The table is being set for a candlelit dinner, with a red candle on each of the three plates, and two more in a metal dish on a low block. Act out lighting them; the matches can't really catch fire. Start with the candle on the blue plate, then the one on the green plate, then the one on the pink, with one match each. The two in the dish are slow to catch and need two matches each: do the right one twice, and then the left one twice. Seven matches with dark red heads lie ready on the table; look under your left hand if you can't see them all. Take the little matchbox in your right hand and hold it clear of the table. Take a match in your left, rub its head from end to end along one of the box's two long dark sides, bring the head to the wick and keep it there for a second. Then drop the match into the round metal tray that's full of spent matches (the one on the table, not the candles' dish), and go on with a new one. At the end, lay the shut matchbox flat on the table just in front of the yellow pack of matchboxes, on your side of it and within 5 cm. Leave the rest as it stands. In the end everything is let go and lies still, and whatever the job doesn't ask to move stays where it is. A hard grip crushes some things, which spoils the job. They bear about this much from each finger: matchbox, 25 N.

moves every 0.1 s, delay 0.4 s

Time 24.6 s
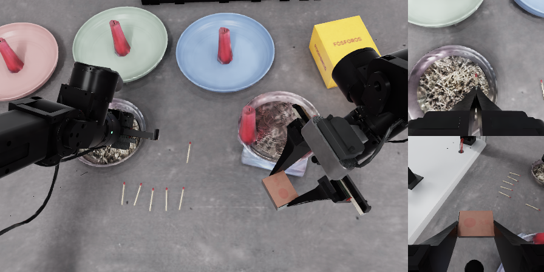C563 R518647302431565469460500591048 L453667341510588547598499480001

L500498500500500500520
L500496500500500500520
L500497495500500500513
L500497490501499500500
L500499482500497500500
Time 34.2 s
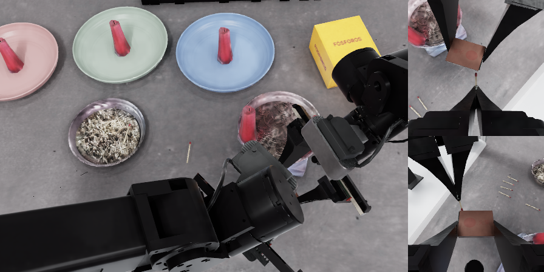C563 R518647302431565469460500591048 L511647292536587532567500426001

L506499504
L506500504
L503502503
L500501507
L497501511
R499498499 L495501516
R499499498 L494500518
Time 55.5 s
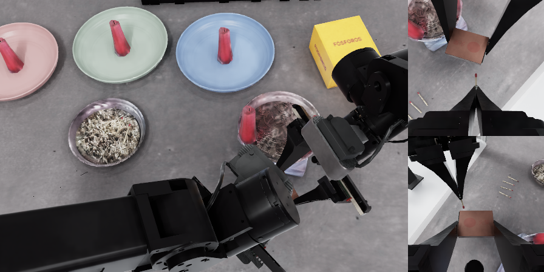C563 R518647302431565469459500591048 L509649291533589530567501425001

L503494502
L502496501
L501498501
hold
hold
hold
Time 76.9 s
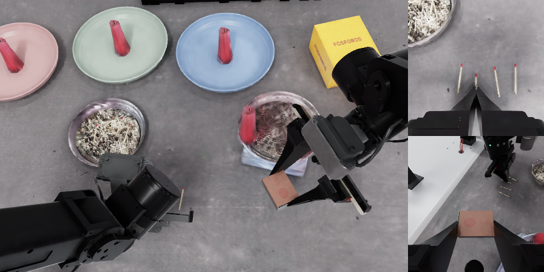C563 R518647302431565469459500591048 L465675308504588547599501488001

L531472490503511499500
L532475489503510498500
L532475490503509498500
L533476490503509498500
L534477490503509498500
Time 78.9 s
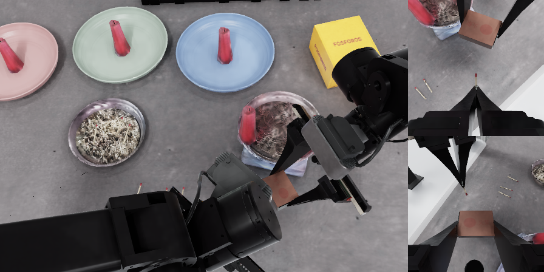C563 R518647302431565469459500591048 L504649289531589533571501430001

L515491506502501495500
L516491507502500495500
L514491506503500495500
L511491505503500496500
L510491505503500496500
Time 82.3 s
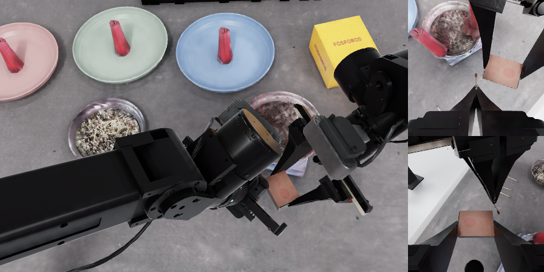C563 R519647302430565469460501592048 L507645306536587533567500426001

R537502499501503498500 L518491515498509501500
R535503498501502498500 L516493513498508501500
R530503498501502498500 L514497510497508502500
R526504497501502498500 L513500508497508502500
R522504497500502497500 L511503505497508501500
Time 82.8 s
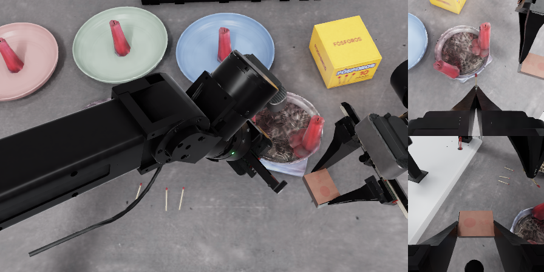C563 R534646302427563475468501595048 L511639318540586531560501420001

R520503497500502497500 L510505503497508501500
R517502497500503498500 L509506502498508501500
R515503497500503498500 L508508501498508501500
R513503497500502498500 L507509500498507500500
R513503498500502497500 L506510500497506500500
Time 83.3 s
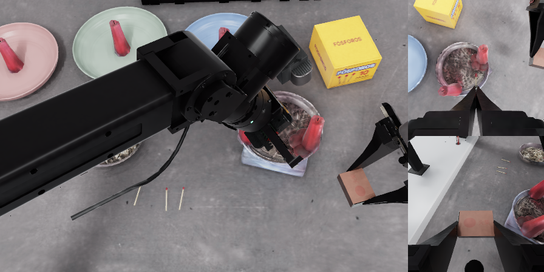C563 R545646302425563480474500596048 L518636324543587526550501414001

R509502497 L505507499498504500500
R509503497 L505507499498503500500
R510503497 L506508499
R509503497 L506509499
R509502497 L506508499
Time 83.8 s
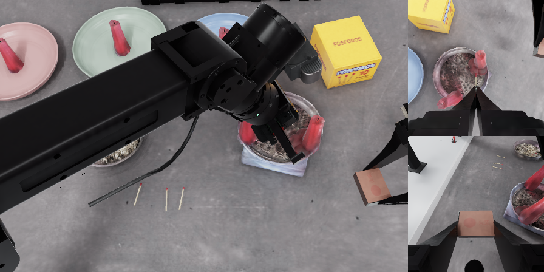C563 R550646303424563485479499598048 L521637326544587521542501409001

R511502498 L507508499
R510502498 L507507498
R507502498 L505506497
R505502498 L504504497
R504502498 L503504498
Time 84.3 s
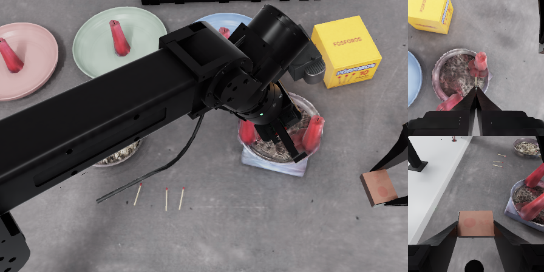C563 R553647302424563485480499598048 L522639327544587521541501409001

R504502498 L503504497
R504502498 L502504497
R503501498 L502503497
R502501499 L501502498
L501502499
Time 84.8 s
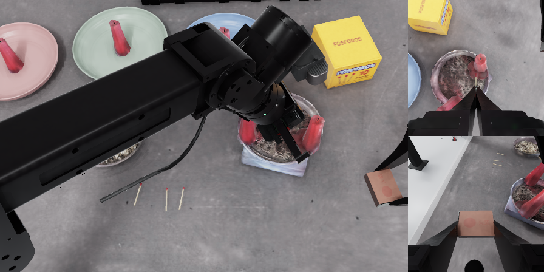C563 R554647302424564485479499598048 L523640327544587521541501409001

hold
hold
hold
hold
L504500501
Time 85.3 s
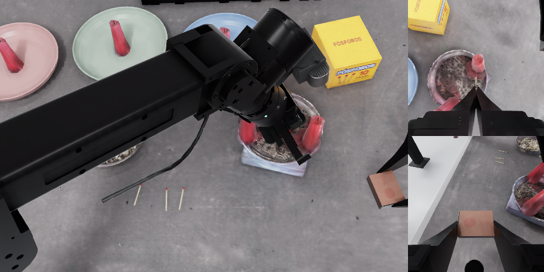C563 R555647302426565484479500598048 L524641326545587519540500408001

L507501502
L508501502
L507501502
L504501501
L503502501
L504503502
L503502502
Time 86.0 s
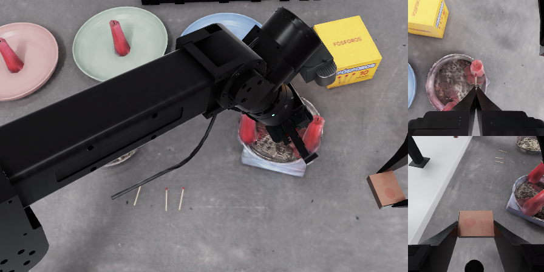C563 R555647302426565484479500598048 L527641327545587519539499408001

L502504502
L502505502
L501505502
L501502502
L500499502
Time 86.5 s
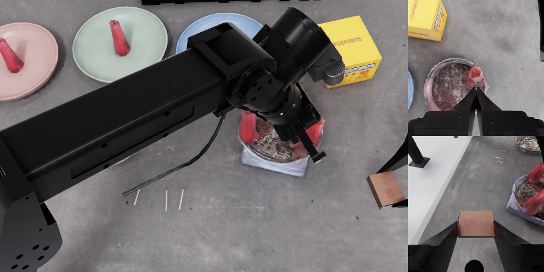C563 R555647302426565484479500598048 L529642327545587519539499408001

hold
hold
hold
hold
hold
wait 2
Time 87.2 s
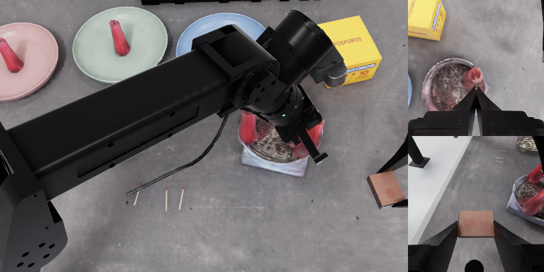C563 R555647302426565484479500598048 L530643327545587518539499408001

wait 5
L498496499500497500500
L495492498500494500500
L487489498500491500500
L479487499500490500500
L469493502500489500500
L462498504500488500500
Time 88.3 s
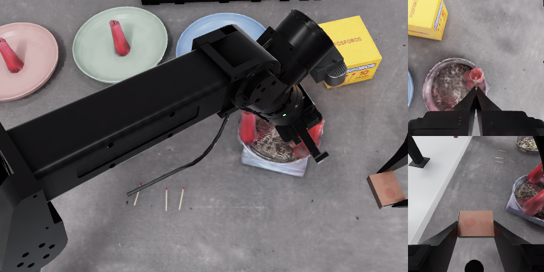C563 R555647302426565484479500598048 L530643328544587520542499409001

L461500506500487500500
L463500507501488499500
L463502507501488499500
L462503507501488499500
L463503507501488499500
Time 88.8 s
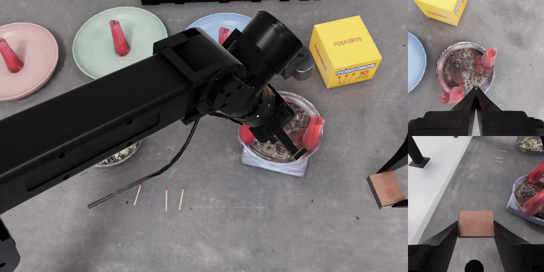C563 R555647302426565484479500598048 L517640328540588526556499417001

L463504507501488499500
L463505507501488500500
L463506507501488500500
L463508506501488499500
L463509506501489499500
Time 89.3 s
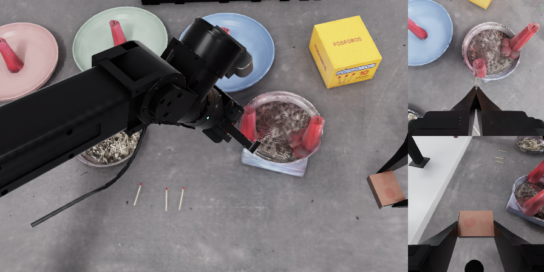C563 R555647302426565484479500598048 L499642330534588534571499429001

L463509507501489500500
L464509507501488500500
L464511506501488500500
L465511505502488499500
L465512506502489499500
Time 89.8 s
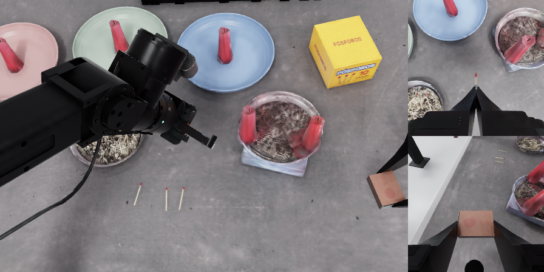C563 R555647302426565484479500598048 L482647333527588539583499444001

L465512506502489500500
L468512506501489500500
L470511505501488500500
L475510504501488500500
L478509503502488500500
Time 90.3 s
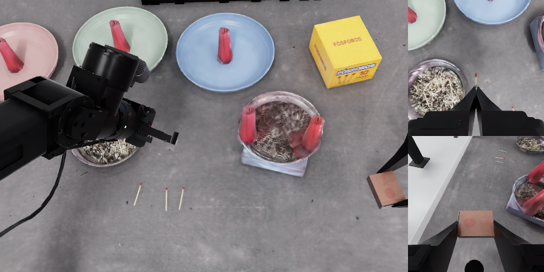C563 R555647302426565484479500598048 L465654336520588544592499460001

L482507503502488500500
L484506503501488500500
L487506503501488500500
L488507501501488500500
L490508500501489500500
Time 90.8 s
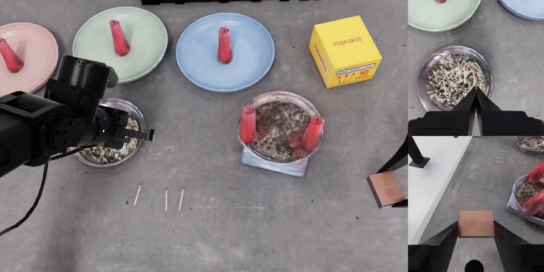C563 R555647302426565484479500598048 L453660337511588547597500478001

L491507501501491500500
L493507501500494500500
L494507500
L496506500
L497506500
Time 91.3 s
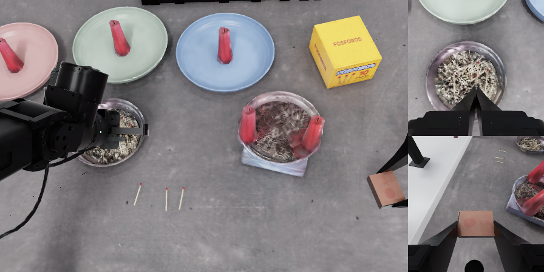C563 R555647302426565484479500598048 L448663338503587549600500494001

L497507500
L497506499
L497503499
L498501500
L497500499
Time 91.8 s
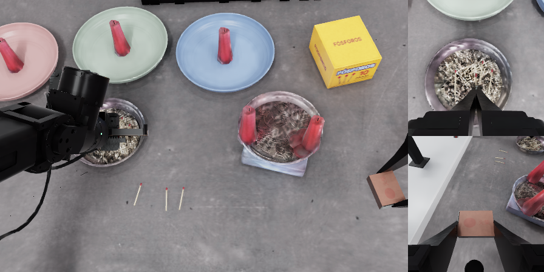C563 R555647302426565484479500598048 L447666339502587549600499498001

L497500499
L497500499
L498500499
hold
hold
hold
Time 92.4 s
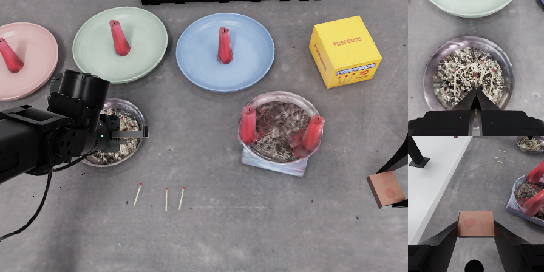C563 R555647302426565484479500598048 L447667339502587549600499498001

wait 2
L500498500500500500520
L500497500500500500520
L503497496500500500514
L507499493
L513500486
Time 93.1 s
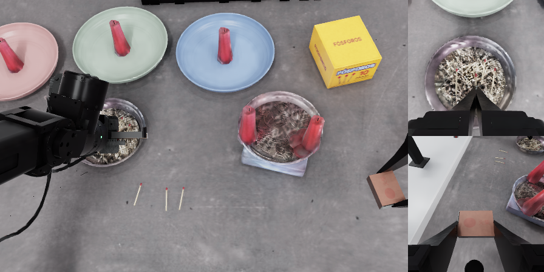C563 R555647302426565484479500598048 L446667338501587549600500498003

L515501482
L520501477499498500500
L522501473
L524502470
L523502471
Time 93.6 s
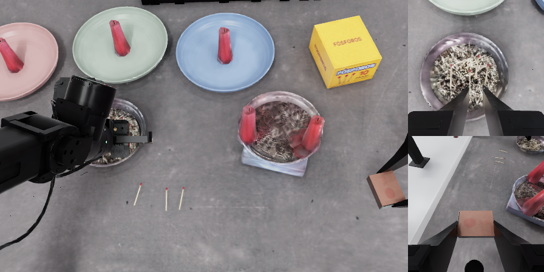C563 R555647302426565484479500598048 L450666335501587550600500498019

L521502473
L519501475500497501500
L516501478500496501500
L513502481499497501500
L510502485499497501500
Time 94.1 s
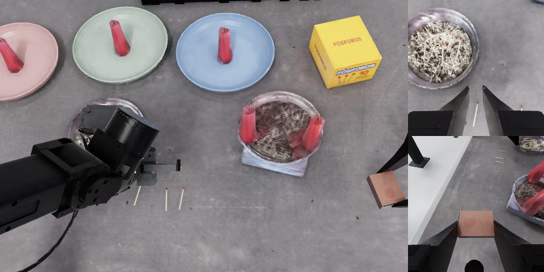C563 R555647302426565484479500598048 L461666323502587549600499498019

L509502487
L507503490
L506503492500498501500
L505504493
L504504494
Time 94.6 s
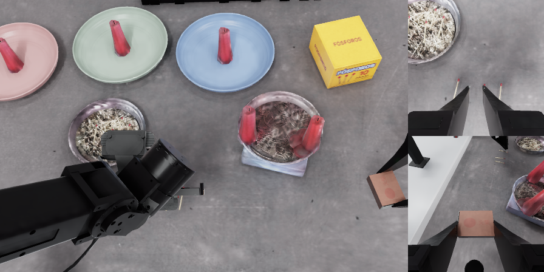C563 R555647302426565484479500598048 L469667313500587549600500500019

L501503496
L500504498
L500506498
L500506498
L499506499
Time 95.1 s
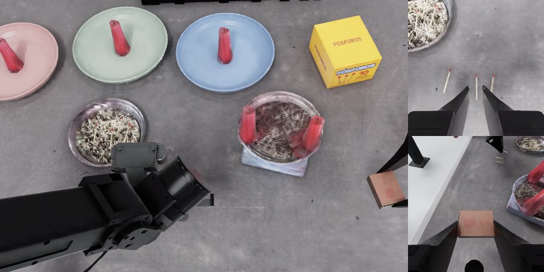C563 R555647302426565484479500598048 L472668310500587549600499502019

L499508500
L498507499
L498504499
L499502500
L499501500
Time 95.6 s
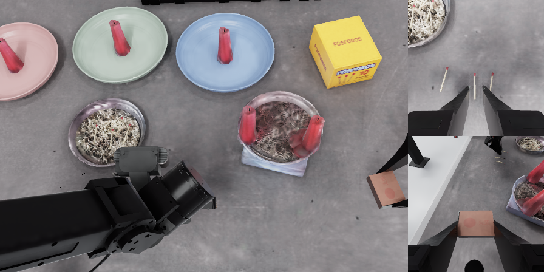C563 R555647302426565484479500598048 L473670309500587549600499502019

hold
hold
hold
hold
hold
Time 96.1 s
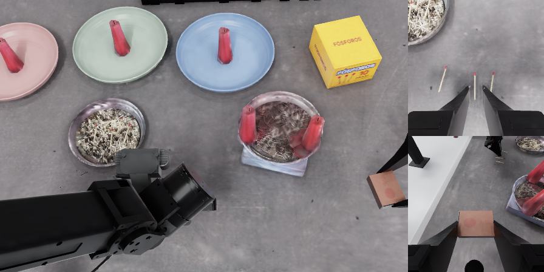C563 R555647302426565484479500598048 L473672309499587549600499502019

hold
hold
L500503500
L500506499
L500507500
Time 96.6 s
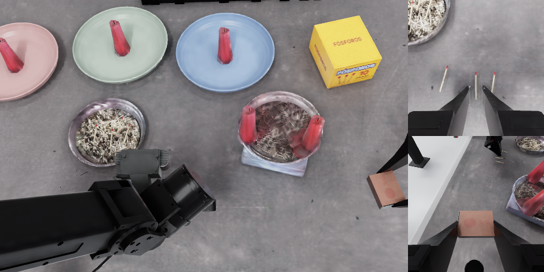C563 R555647302426565484479500598048 L473672309499587549600500502019

L500508500
L500505500
L500506500
L500507500
L500505500
L500502501
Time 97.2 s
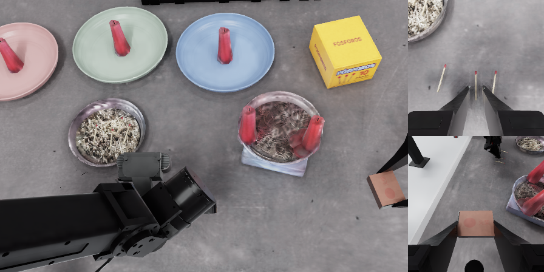C563 R555647302426565484479500598048 L473674309498587549600501502019

L499502499
L499502499
L499502499
L499502499
L499502499
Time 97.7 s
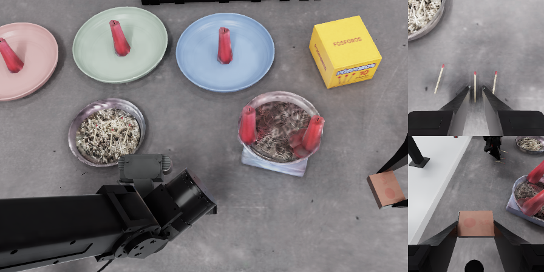C563 R555647302426565484479500598048 L473676309498587550600501502019

L499502499
L499502498
L499502498
L499502498
L499502498499500501480
L499502498499500500480
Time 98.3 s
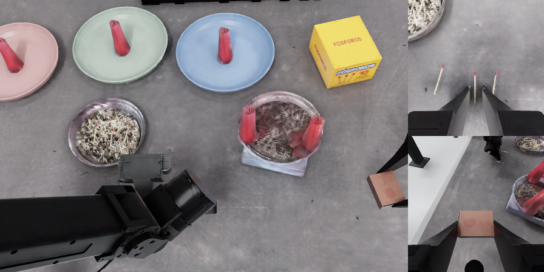C563 R555647302426565484479500598048 L473676309499586550600500502019

L499502498499500501492
L499501498
R495500500500499500500 L499496498499503501500
R490500500500498500500 L499492498499506501500
R482500500499497500500 L501484499499510500500
R477499500499498501500 L505476502501513499500
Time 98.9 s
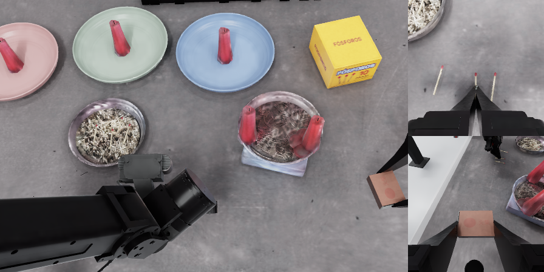C563 R555647302426565484479500598048 L473676310499586551600500503000

R470499501499498501500 L513470498502514499500
R465499501499498501500 L519467493502514499500
R463499502500498501500 L525468489502514499500
R464499502500499501500 L527472486501513499500
R469499502499499502500 L529475484501513499500
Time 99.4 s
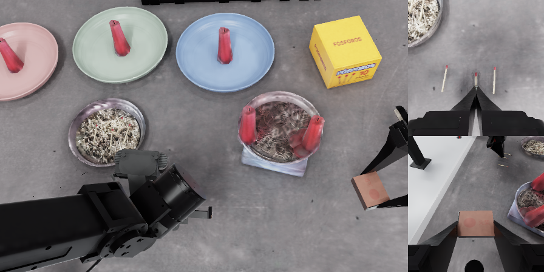C563 R548647301427566480473500596048 L472671308503588548600501491001

R473499502499499502500 L530475484501513498500
R477499502499498501500 L531475484502513498500
R480498503500498501500 L532476484502513498500
R483498503500498501500 L530478485502513498500
R485498503500498502500 L528480487501513499500
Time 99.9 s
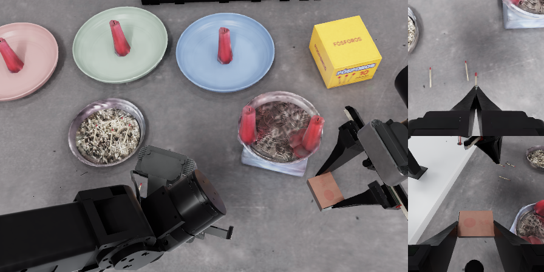C563 R533647301429566476468500595048 L483659300513588545595502469001

R487498502500497502500 L526482490501513499500
R488498502500497502500 L524485492501514498500
R489497502500497502500 L521487494501514498500
R489497501 L520488496502514498500
R489498501 L519489499502514498500
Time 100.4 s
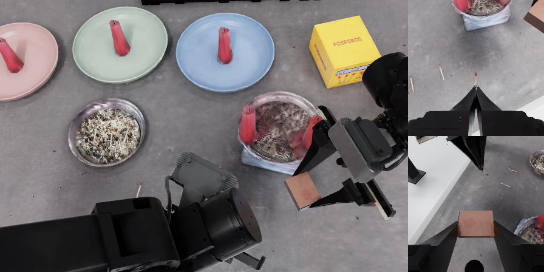C563 R525648302430566472463501593048 L496651292523588542587501450001

R488498502 L518490500502514497500
R488498502 L518490503501512496500
R488498502 L517491504502510496500
R491498502 L513492504502506497500
R495498502 L513492504502503497500
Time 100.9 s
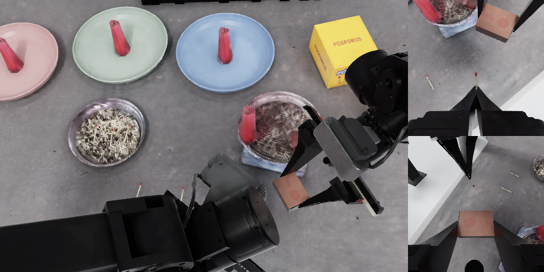C563 R521648302431565469460501592048 L502649289530589535575502433001

R497497502 L513492505502501497500
R497497502 L511493505501500497500
R497497502 L511493505501500497500
R497498501 L513492505502500497500
R498499501 L511493505502501497500
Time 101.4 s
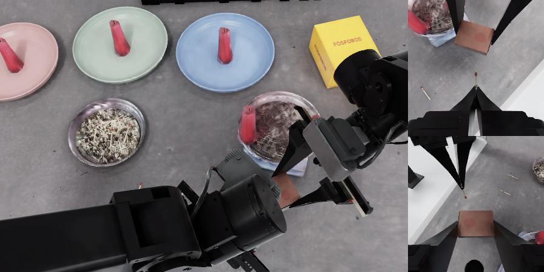C563 R518648302431566469460501592048 L506648290533589532567501426001

L508493504502501497500
L507493503502500496500
L507492503502500496500
L507492503502500496500
L505494502
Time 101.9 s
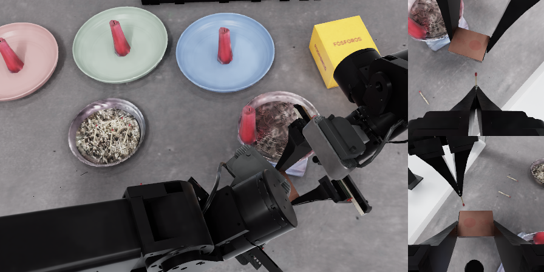C563 R518647302430565469460501592048 L509648291533589532567501426001

L504495501
L502496501
L501498501
hold
hold
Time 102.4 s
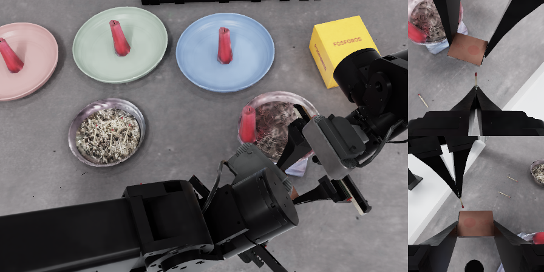C563 R518647302430564469460501592048 L510647291536588532567500426001

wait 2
L505500502
L510500505
L508502504
L504503503
L500502506
R499498499 L498501510
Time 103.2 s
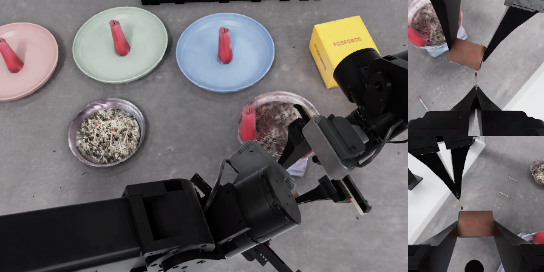C563 R518647302430564469460501592048 L512646292537587533567500426001

R499498498 L496501514
R499499498 L495501516
L495500517
L495500518
L495500517
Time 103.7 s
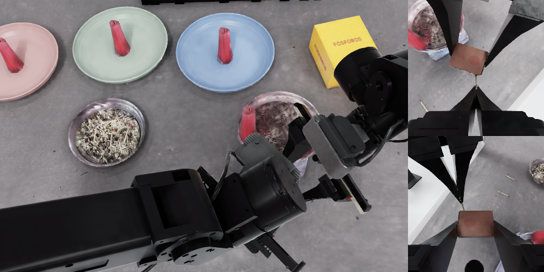C563 R518647303430565470460500592048 L512646295536587533567500426001

L496500517
R507500496 L493500516500502499500
R513501493 L490499516500503499500
R522501490 L498495521500506500500
R529502490 L507492524499508500500
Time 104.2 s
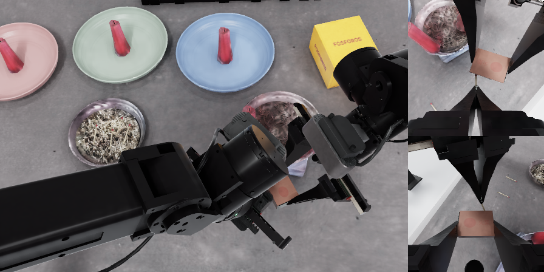C563 R518647303430564470461500592048 L509646302535588532567500426001

R529502489 L518491525499509500500
R526503490502499498500 L522492521498509501500
R522504492502498498500 L524493517498509501500
R520504493502498497500 L522495516498508501500
R518504494502498497500 L519498513498508502500
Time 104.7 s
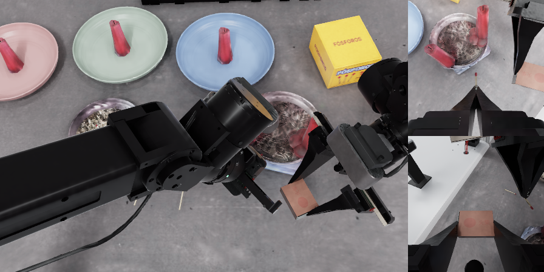C563 R525646298429563469461501592048 L509643313539586532563500422001

R516504495502499497500 L516500510497508502500
R514504495502499497500 L514503507497508501500
R513504496501499497500 L512505506497508501500
R513504496501499497500 L511508504498508501500
R513504495501499497500 L509509503498509501500
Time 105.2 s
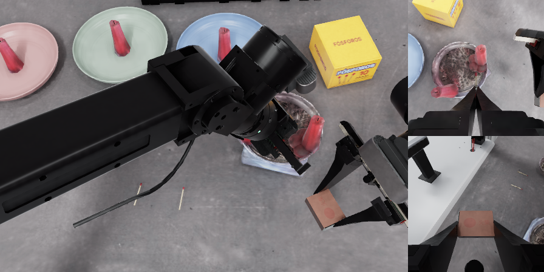C563 R533646294429563469461500592048 L520638323542586528554501416001

R513504495501498497500 L508510501497508501500
R513504495501498498500 L507510501497506501500
R510504497 L506510500498504500500
R507504498501499497500 L505510499498502500500
R505504499501499497500 L505508500
